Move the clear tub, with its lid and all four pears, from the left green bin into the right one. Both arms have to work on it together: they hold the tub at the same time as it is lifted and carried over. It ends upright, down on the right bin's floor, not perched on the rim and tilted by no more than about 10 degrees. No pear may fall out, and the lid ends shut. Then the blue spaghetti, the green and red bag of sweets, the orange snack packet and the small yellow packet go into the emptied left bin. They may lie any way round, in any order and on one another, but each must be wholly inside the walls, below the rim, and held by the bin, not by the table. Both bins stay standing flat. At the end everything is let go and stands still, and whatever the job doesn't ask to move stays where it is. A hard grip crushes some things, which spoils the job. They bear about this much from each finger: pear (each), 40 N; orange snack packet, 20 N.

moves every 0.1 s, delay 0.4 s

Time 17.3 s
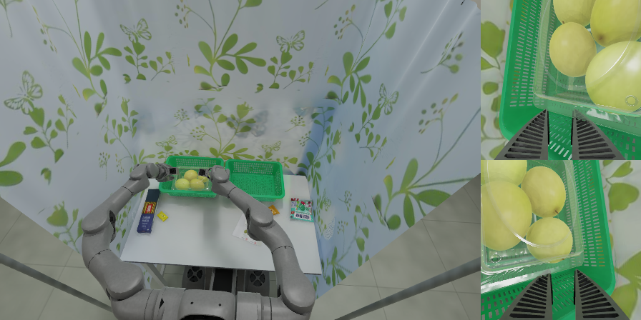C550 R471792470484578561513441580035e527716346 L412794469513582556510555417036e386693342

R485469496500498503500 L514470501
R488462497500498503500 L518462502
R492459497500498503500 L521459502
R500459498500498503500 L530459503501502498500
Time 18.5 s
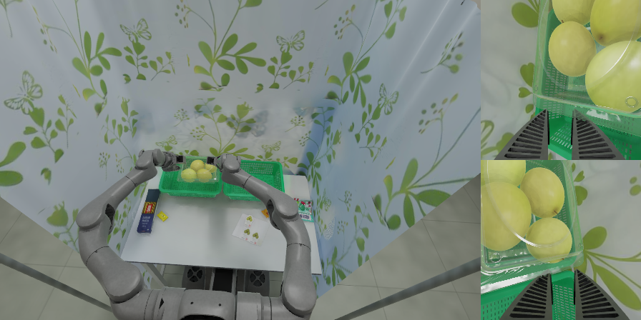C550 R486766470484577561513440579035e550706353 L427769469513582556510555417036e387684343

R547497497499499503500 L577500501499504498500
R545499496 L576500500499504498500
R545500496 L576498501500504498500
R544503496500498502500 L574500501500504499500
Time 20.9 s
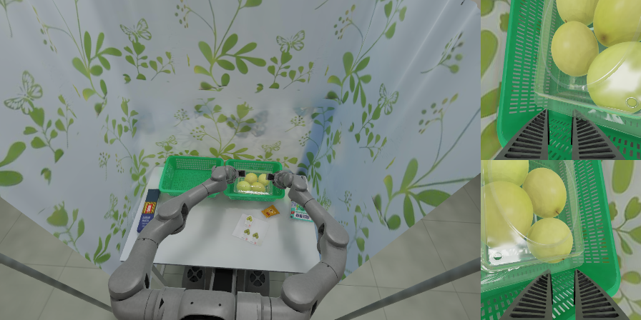C550 R562796468488578562517440578035e591720332 L503798472516581556506556417036e445700359

R483501497499498502500 L513502494
R483501497499498503500 L513502494
R483501496499498503500 L513502495
R483501496499497503500 L513502495
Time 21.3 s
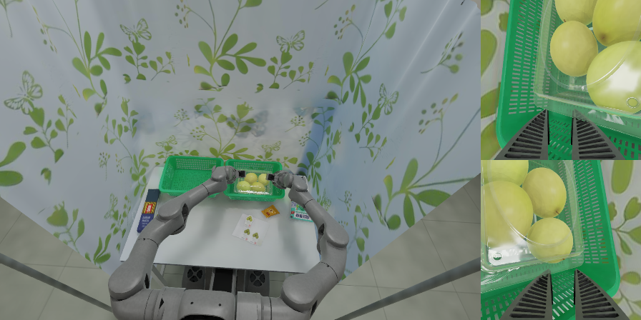C550 R562796468488577562517440578035e591720332 L503798472516581556506556417036e445700359

R483501497499497503500 L513502495
R483501497499498503500 L513502494
R483501496499498503500 L513501494
R483501496499498503500 L513501495
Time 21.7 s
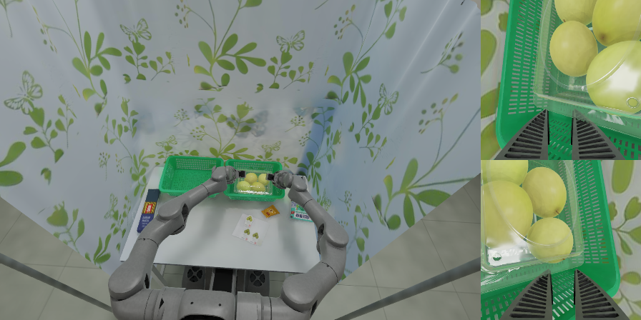C550 R562796468488577562517440578035e591720332 L503799472516581556506556417036e445700359

R483501496499498503500 L513502495
R483501496499498503500 L513502495
R483500496499498503500 L513501495
R483500496499498503500 L513501495
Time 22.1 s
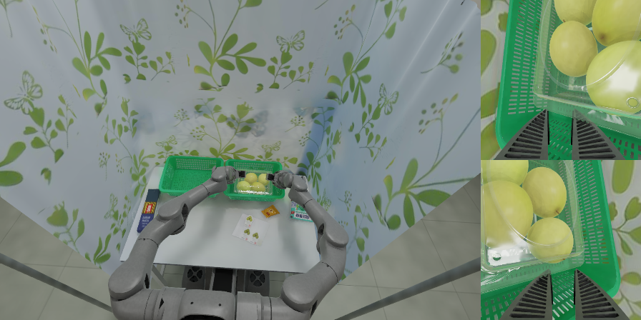C550 R562796468488577562517440578035e591720332 L503799472516581556506556417036e445700359

R485501496499498503500 L511501495
R487501496499498503500 L510501495
R490500496499498503500 L506501495
R494500496499498503500 L502501495
R499499497 L497500496
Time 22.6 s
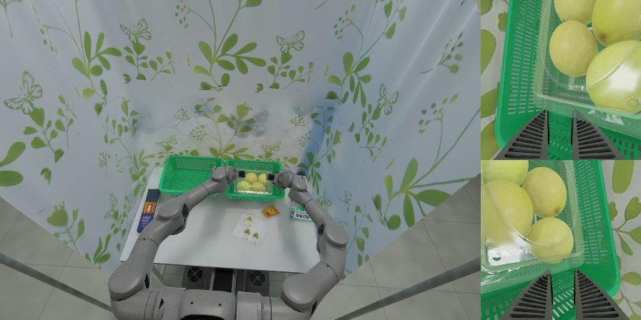C550 R562796468488577562517440578035e591720332 L503799472516581556506556417036e445700359

R504498499 L494499497
R507491500 L492492498
R509485500 L489487498
R507472501500501499500 L491473500
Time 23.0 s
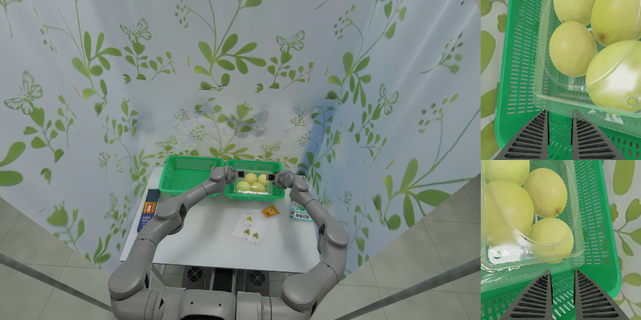C550 R562796468485577562516440579035e592720332 L503799471518581556505556417036e442701359

R504463501499500497500 L493463501
R505455504498501494500 L493455500499498500500
R505452505497502491500 L492452498499497500500
R499460508503505492500 L487457492496491499500
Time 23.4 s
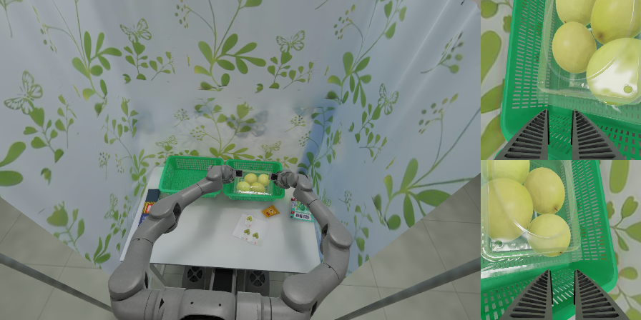C550 R564792466484578560516442580035e593717332 L500793470519582555504555417036e436698360

R495468511508508494500e494500505 L481463485493486499500
R496488507513513497500e496519495 L475472476489481499500
R495502505518516500500 L473478469486477499500
R498513493519518500491 L468483466485475499500
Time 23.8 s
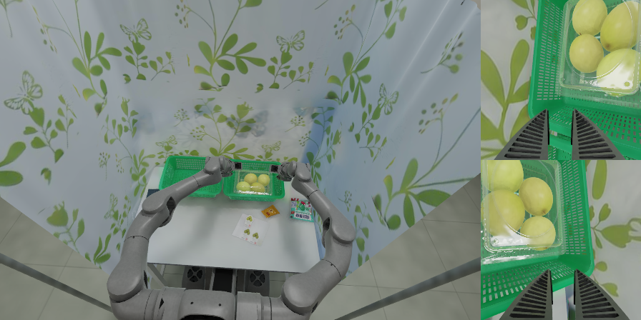C550 R566777467493581558512443581035e593711335 L497778469517583554507553416036e432691361

R501512487520518500491 L467485464485475498500
R504513475520517501500 L465489462484475496500
R508515465519516501500 L464491461484476495500
R512519453516513501500 L462492462484476495500
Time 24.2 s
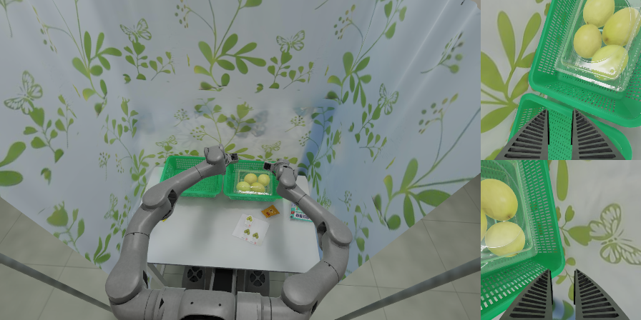C550 R565768472510565575522425562033e591718333 L485769459503591541531538413036e436681361

R514519447514510501500 L461488465486476495500e524465489
R517521443510507501500 L457489468490476495510e513472491
R518523441506504501500 L447490468490474496510e507482494
R520523442503502499500 L432493468492470498527e495484496
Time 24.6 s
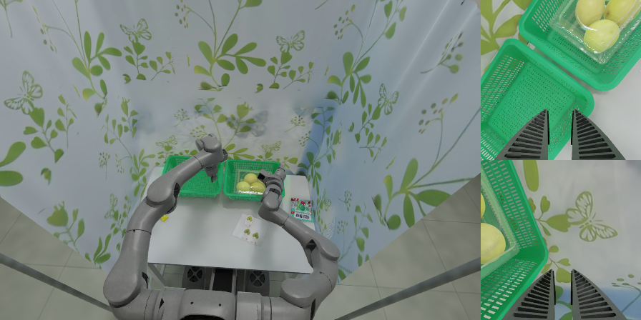C550 R568765465529537588532409528026e584738323 L469768442496599515561514422036e443670359

R520524444 L424493474495469499522
R518526447498498498500 L418499474497468501535e474485498
R518527448497497496500 L412504474499468502526e464486499
R517532448494496495500 L412515477502470504513e449480495
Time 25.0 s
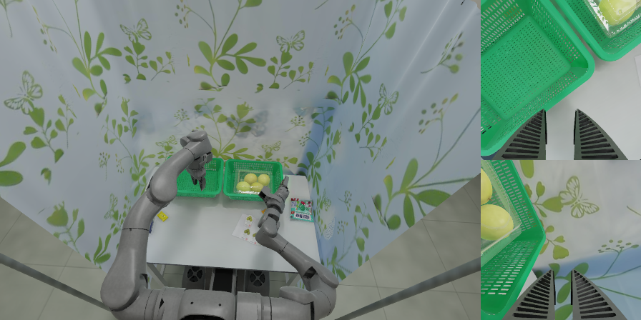C550 R575769442537522590534406509026e585752299 L452768429498600497581500442055e447663357

R516534450493496494500 L412524480505472507500e439478491
R514539453491495493500e522480459 L414534482508475509500e434478487
R512543454489494492500 L417542483510476511500e434482483
R510540460489494492500 L426544486509480510500e440492485
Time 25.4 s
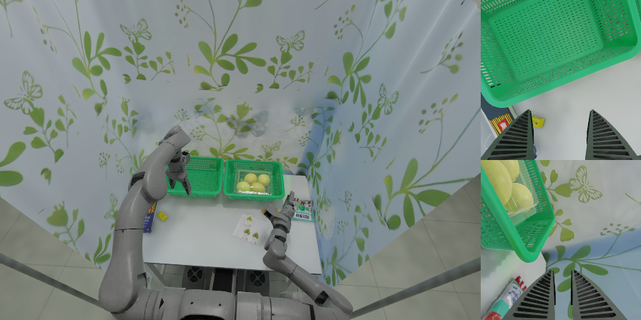C550 R580776424535522591531405511026e592752280 L431770424497600495594501465088e442660356

R510537466490494492500 L436544487508483509500e448504488
R508527476493495494500 L459536491504490505500
R506519483495497495500 L478528497502496501500
R505510491497499497500 L486520499e487515500
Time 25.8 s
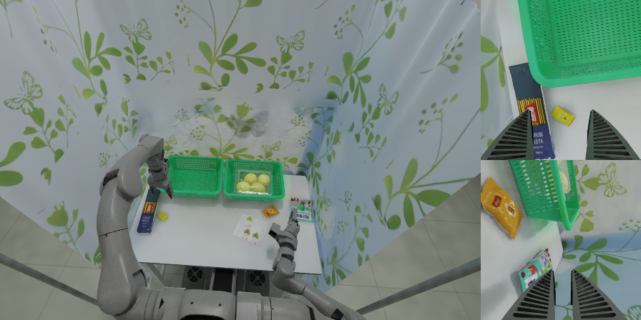C550 R585791405530531590519405527026e601743265 L401783421485599504598515492089e423656354

R504505495 L490514499500499501500e488512499
R504503497e497502495 L495508496
R504503497e497503495 L498504496
R503504497 L500501498
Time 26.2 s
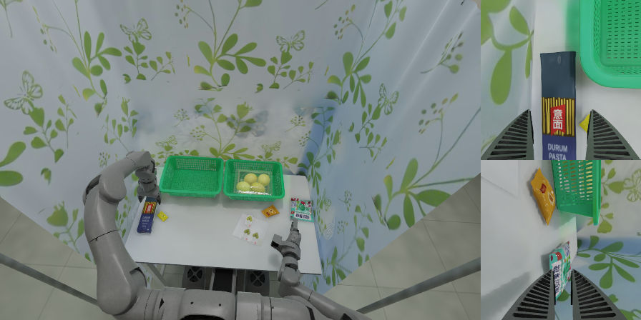C550 R585798399527536589512407534026e605738262 L388793420480598508598520501089e412658353

R502502498 L501501499
R502502499 L501501499
R502502499 L501501499
R502501499
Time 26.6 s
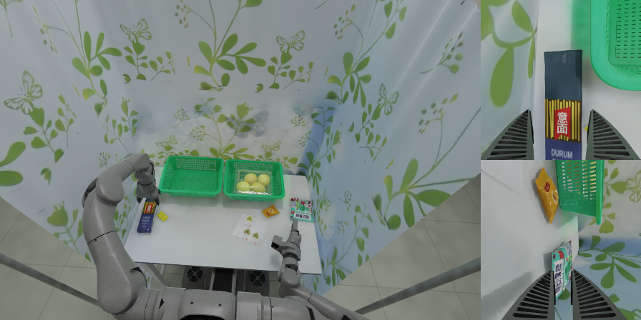C550 R586798398527536589511407534026e604738261 L386796420479597508598521502089e410661353

hold
hold
hold
hold
hold
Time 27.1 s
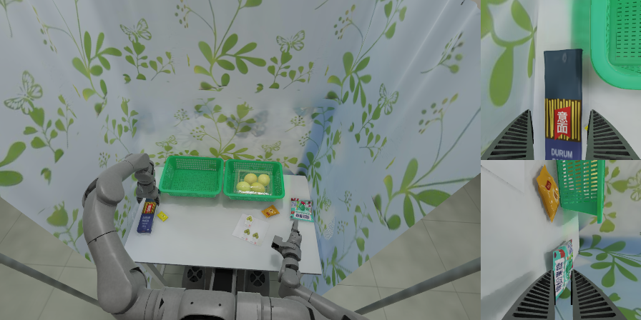C550 R586799398528536589511407535026e604738260 L386796420479597507598521502089e410661353

R500501501 L501503500
R500502502 L501506500
R500504504 L501512500
R499505505 L501516502
R500506507 L500518501
R500508508 L499518501e497513502
R500507509e493509500 L498514501500500500490e496510501
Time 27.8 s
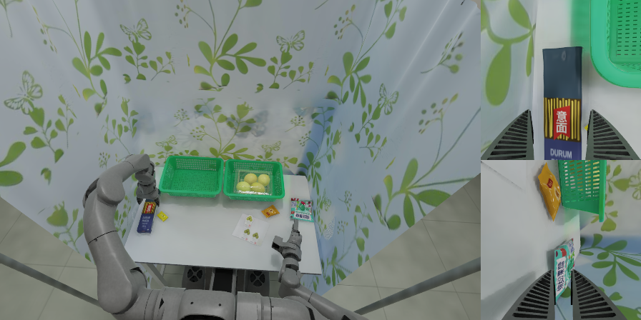C550 R587800398528537589511407535026e604738260 L386798419479598507598521502089e410662353

R500506509e493508500 L495511498500500500490
R500505507 L496506498500500500489
R500505506 L499503500500500500494
R499503507 L500502500500500500461
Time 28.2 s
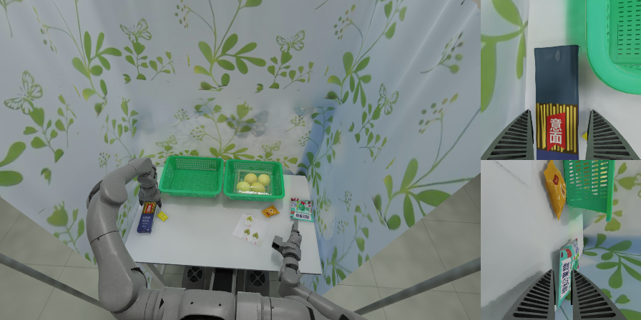C550 R587804400528537589511407535026e603740261 L386805420479597508598521502084e410667354

R499502507 L500500501500500500465
R499502506 L501498501500500500471
R499502505 L501495500500500500471
R499501504 L502490500500500500471
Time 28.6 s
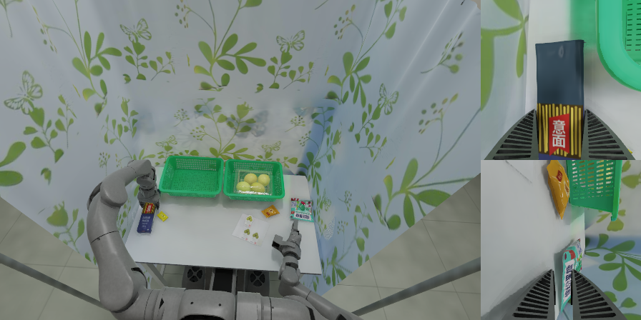C550 R588806402528537589511407535026e601742261 L385806419479597507598521502069e409668355

R498501503 L502486501
R498501502 L501487501
R498501501e496504497 L500490501
R498501501e496503497 L500494501
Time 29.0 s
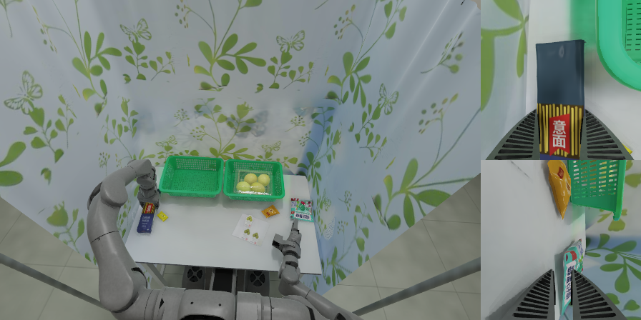C550 R589807403528537589511407535026e600743262 L385805419479597507598521501066e409668355

L500497500
hold
hold
hold
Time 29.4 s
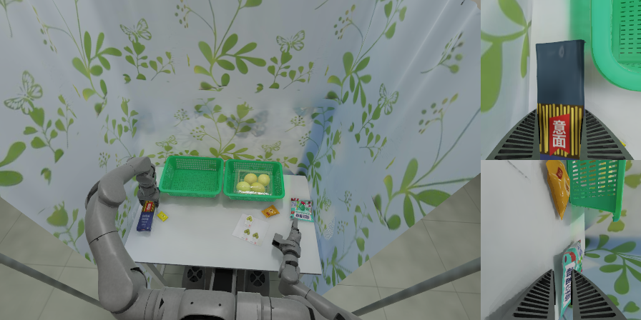C550 R588807404528536589511407535026e600744262 L386801420479598507598521501066e409665354

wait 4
R500500501 L500497500501496500490
R500500502 L500495500501493500490
R501500506 L499489501500487500490
R502500509 L498484502500482500490
R503500512 L498475501500484501490
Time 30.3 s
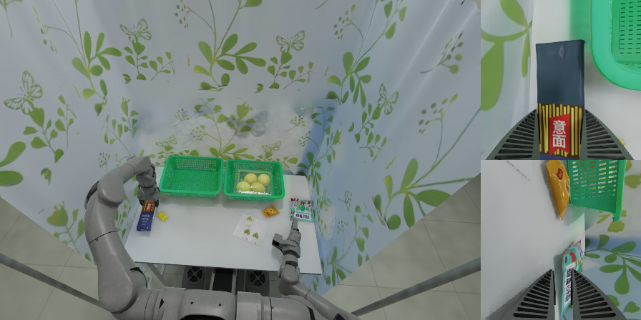C550 R588807404528536589511407535026e599744262 L386801419479597507598521502066e409665354

R503499513 L498469500500487501490
R503499514 L501457504501494500490e491484491
R503499515 L503451505e491480489
R502500514 L509458506501506499490
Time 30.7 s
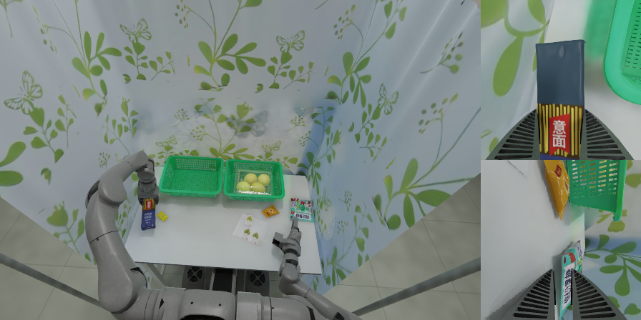C550 R589807406528536589511407535026e599744263 L386796419478598503595520522066e409664354

R502499512 L515464510501513500490
R501499509500500501474 L525477516502520501490
R500499506500500501474 L530488519503524501490
R500499504500500500489 L535496519503527500490
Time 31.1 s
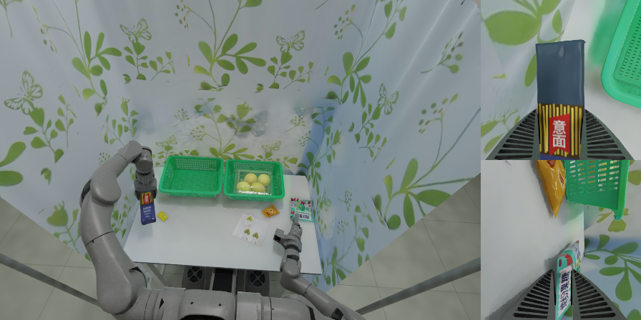C550 R591807411528536589511407535026e599745266 L387780420478597502593521529066e408658351

R500498504501500500493 L535500519503528501490
R500494504501500500493 L534502518502527501490
R499492503500500500493 L534503517502527501490
R497483502 L534504517502528501490
